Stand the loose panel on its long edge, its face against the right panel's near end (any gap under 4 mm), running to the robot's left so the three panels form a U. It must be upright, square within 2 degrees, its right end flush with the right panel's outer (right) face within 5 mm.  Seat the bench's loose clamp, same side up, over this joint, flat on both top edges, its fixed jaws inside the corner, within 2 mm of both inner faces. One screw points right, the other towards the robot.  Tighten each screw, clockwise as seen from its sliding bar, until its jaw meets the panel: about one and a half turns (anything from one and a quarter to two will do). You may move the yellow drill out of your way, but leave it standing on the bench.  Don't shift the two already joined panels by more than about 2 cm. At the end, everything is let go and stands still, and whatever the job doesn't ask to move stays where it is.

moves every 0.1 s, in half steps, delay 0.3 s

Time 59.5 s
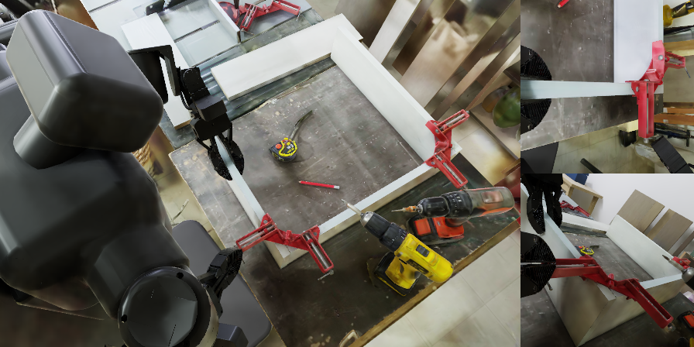C565 R490701300546539580530578445000e441614195 L486712348537569438414500449019e378672377

R504530495 L500504497
R505526497 L500504497
R499524504e505530504 L500504497
R496524512e503534505 L500504497
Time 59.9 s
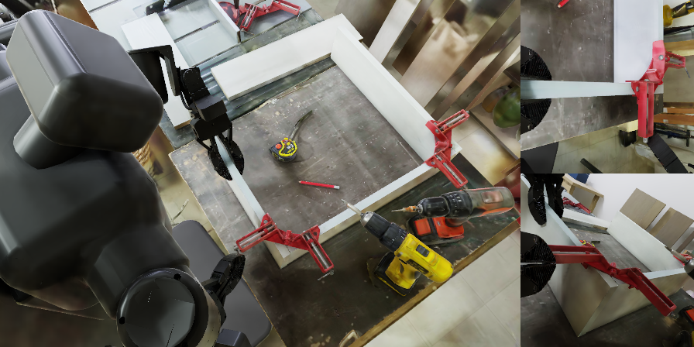C565 R491706298545538580531578445000e441618195 L486712348537569438414500449019e378672377

R493526515 L500504497
R494522513 L500504497
R492516517 L500504497
R487512523 L500504497
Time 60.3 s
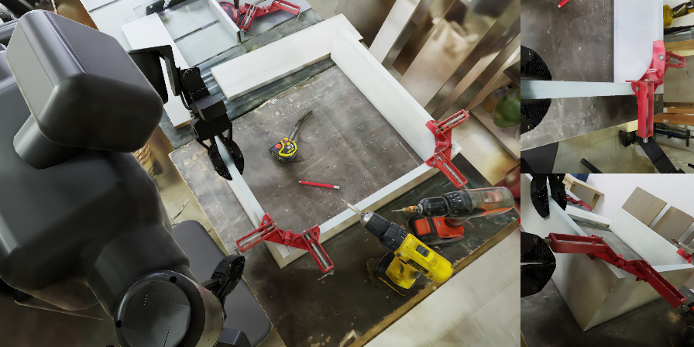C565 R490711300545538580531578445000e441622196 L486712348537569438414500449019e378672377

R487510526 L500504497
R490508522e506524505 L500504497
R488500521e510520500 L500504497
R486490524 L500504497
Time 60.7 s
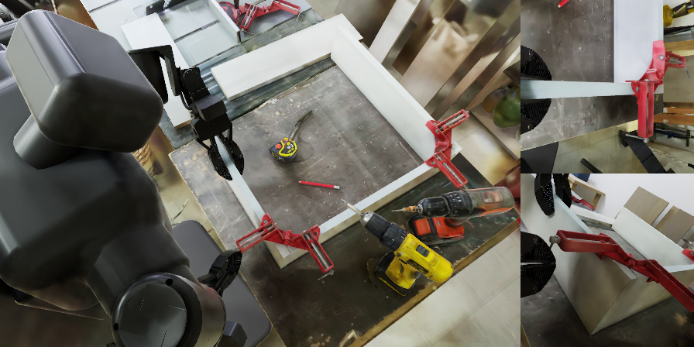C565 R488713304545538580531578445000e440626198 L486712348537569438414500449019e378672377

R484486526 L500504497
R490486522 L500504497
R493482518e507506498 L500504497
R496474515e513502493 L500504497
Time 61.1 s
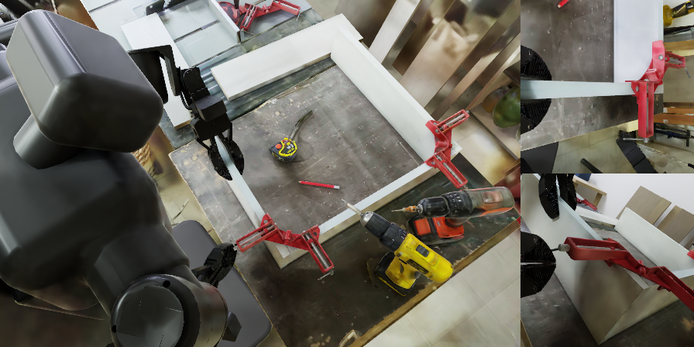C565 R485713308545539580531577445000e440629198 L486712348537569438414500449019e378672377

R495468516 L500504497
R496472512 L500504497
R497474503 L500504497
R503472497 L500504497
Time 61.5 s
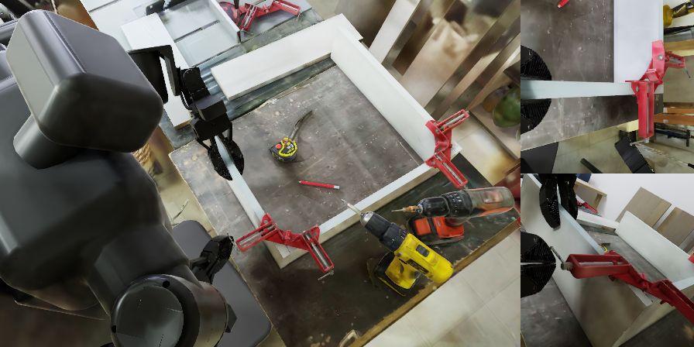C565 R483708311545539580531577445000e440628198 L486712348537569438414500449019e378672377

R502470494 L500504497
R504474495 L500504497
R508480486 L500504497
R513482480 L500504497
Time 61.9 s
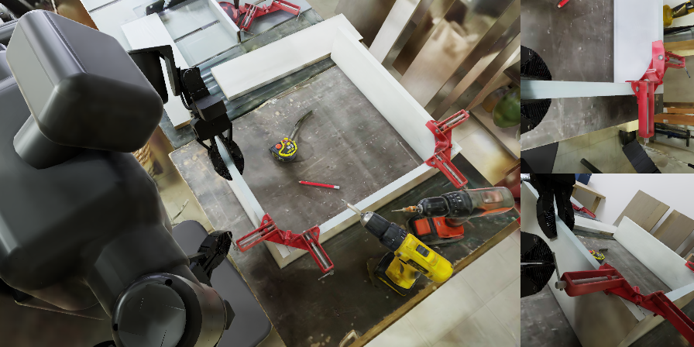C565 R483703311545538580531578445000e441625196 L486712348537569438414500449019e378672377

R515480478 L500504497
R514480483 L500504497
R516488480 L500504497
R517496475 L500504497
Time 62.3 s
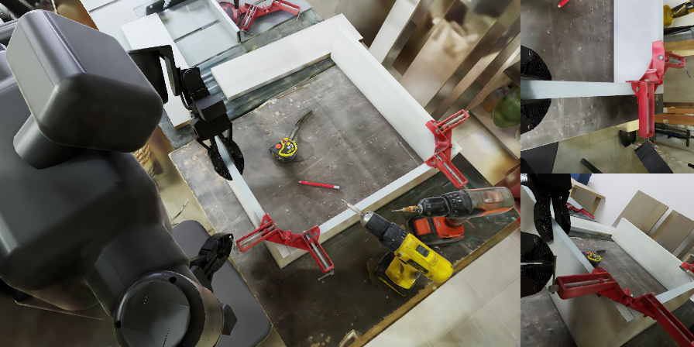C565 R485700308545539580531578445000e444620194 L486712348537569438414500449019e378672377

R518500474 L500504497
R515500478 L500504497
R513508480 L500504497
R512516482 L500504497
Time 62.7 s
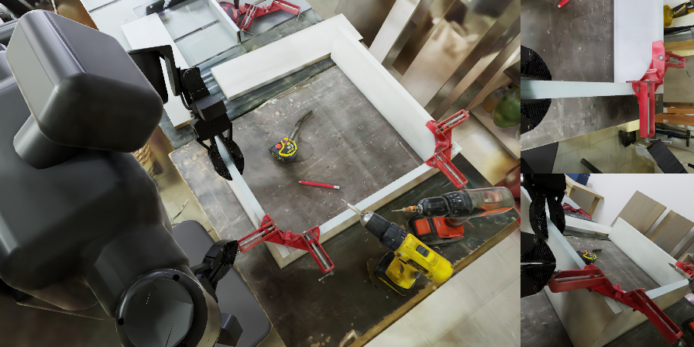C565 R488698303545539580531578445000e447617192 L486712348537569438414500449019e378672377

R511522480 L500504497
R511518483 L500504497
R506522489 L500504497
R505528494 L500504497
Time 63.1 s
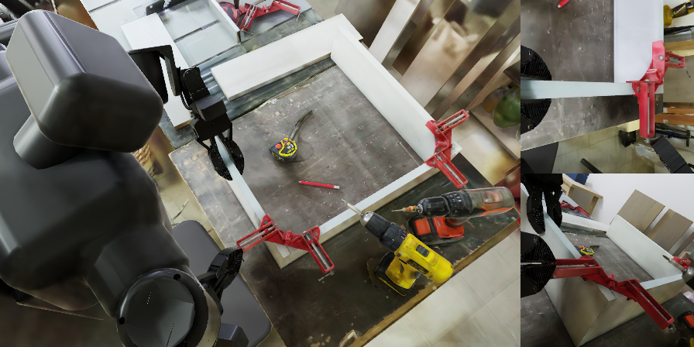C565 R490701300546539580531578445000e449617191 L486712348537569438414500449019e378672377

R505532497 L500504497
R504526498 L500504497
R499524504 L500504497
R496524512 L500504497
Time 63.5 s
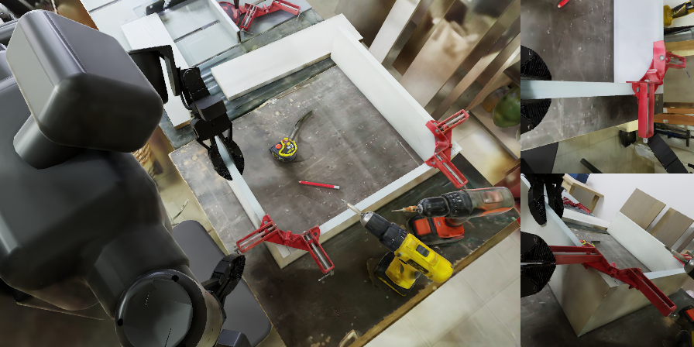C565 R491706298545539580531578445000e449620191 L486712348537569438414500449019e378672377

R492526517 L500504497
R493522515 L500504497
R491514518 L500504497
R490510522 L500504497
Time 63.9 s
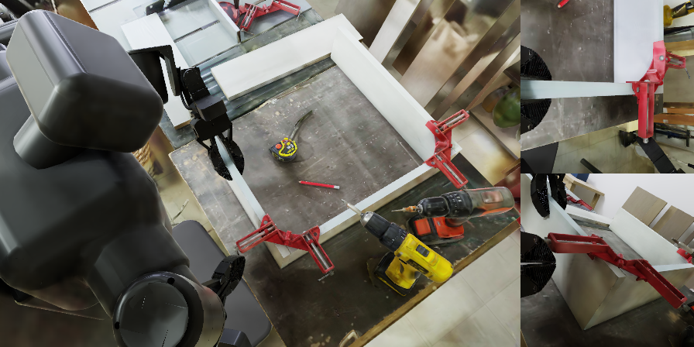C565 R490711300545539580531578445000e448624193 L486712348537569438414500449019e378672377

R487508526 L500504497
R488508521 L500504497
R488500521 L500504497
R487492523 L500504497
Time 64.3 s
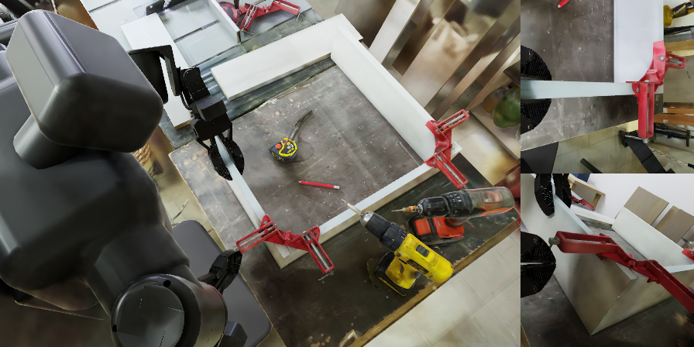C565 R488713304545538580531578445000e445628195 L486712348537569438414500449019e378672377

R487486526 L500504497
R491486524 L500504497
R495480519 L500504497499500502529
R496474515 L500504497499500502529
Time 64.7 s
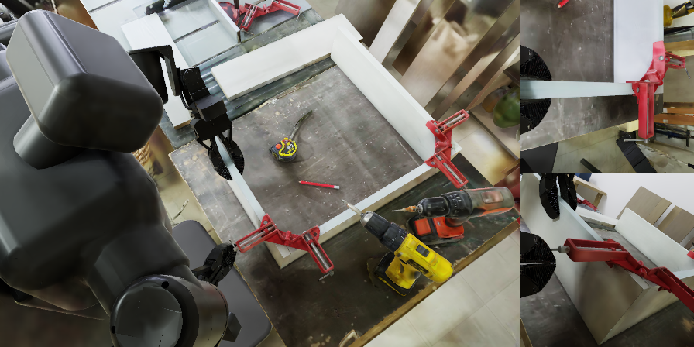C565 R485713308545539580531577445000e443630197 L486712348537569438414500449019e378672377

R494470513 L500502497500500500526
R494476511 L501498498500500500511
R478462472e511458483 L492460514
R463446434e518420471 L482424529
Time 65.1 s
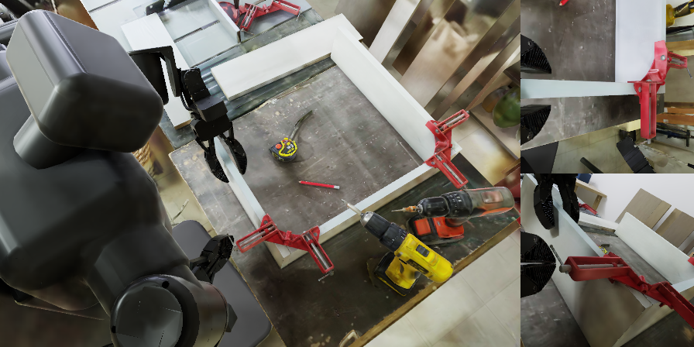C565 R483708311545539580532577445000e442627197 L486713348537569438414500448044e378672378

R481430428500498500540 L482406542
R513418436500500500540 L482406542
R520444465500500500540 L492444527
R503484487499498502522 L500480513
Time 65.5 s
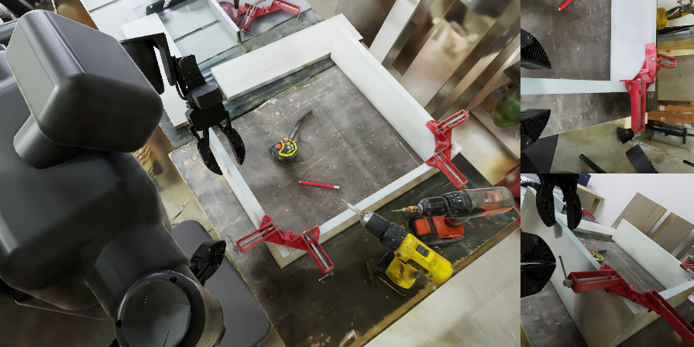C565 R479698302546538580531578445006e445617193 L483701352536569437414498449046e378670380

R498500499500498500510
hold
hold
hold
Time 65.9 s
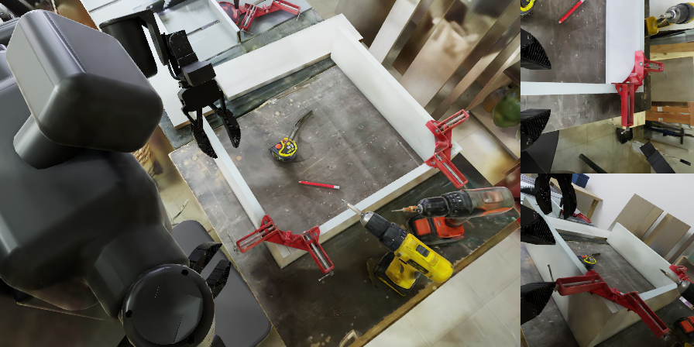C565 R482691297546538580531578445045e450607190 L482694355537569438414500449046e377669383

hold
hold
hold
hold
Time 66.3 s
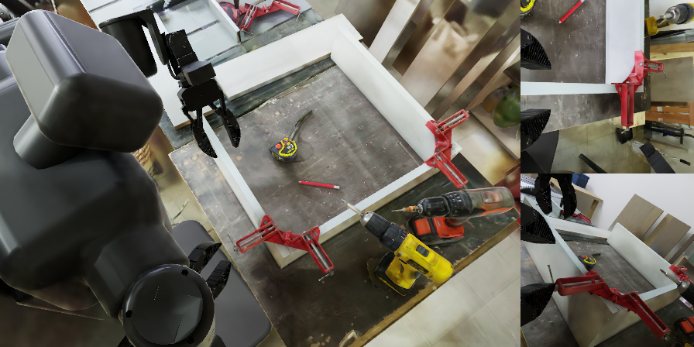C565 R482691297546538580531578446046e450607190 L482694356537569438414499449046e377668383

hold
hold
hold
hold
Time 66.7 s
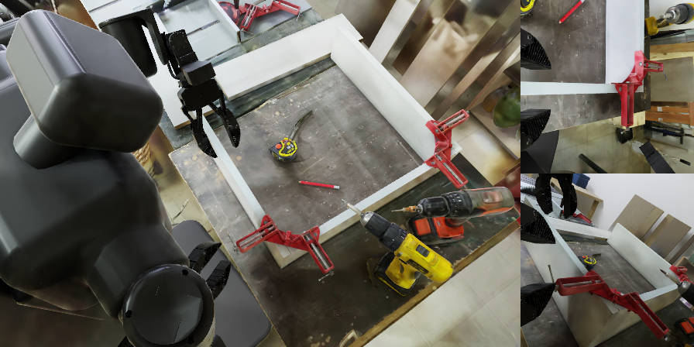C565 R482691297546538581532578446046e450607190 L482694356537569438414499449046e377668383

hold
hold
hold
hold
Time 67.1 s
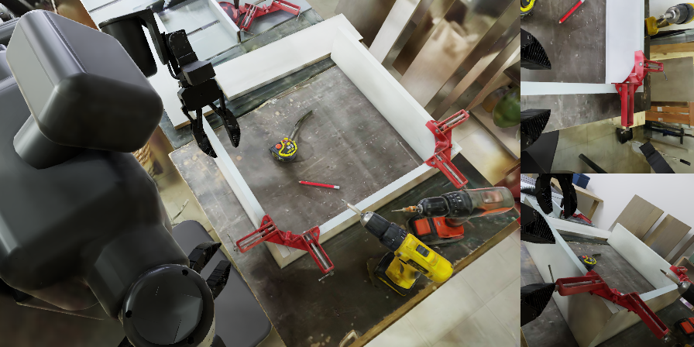C565 R482691297546538581532578446046e450607190 L482694356537569438414499449046e377668383

done
